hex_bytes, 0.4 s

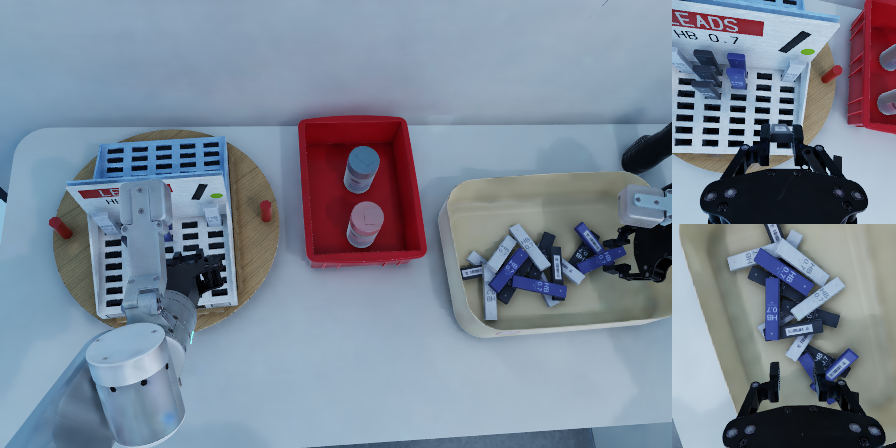R 470 723 244, -35 93 8, 14 -3 99, 31. L -115 671 203, -1 76 65, 98 -11 15, 19. Camera 868, 9 93 36, 100 -10 0

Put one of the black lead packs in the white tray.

6C486B8A773E5A354A8EF8E779991B88773088BE59
